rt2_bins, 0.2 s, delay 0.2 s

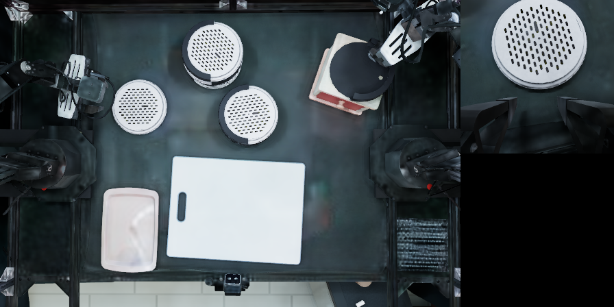R 277 -354 141, 17 14 -97, -69 72 -1, 60. L 178 345 42, -8 -39 -92, -98 22 -1, 50. Camera 2 -5 867, 3 1 -100, 0 -100 -1

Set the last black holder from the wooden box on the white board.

0 128 127 128 128 128 129 255 128 128 128 128 128 128 47
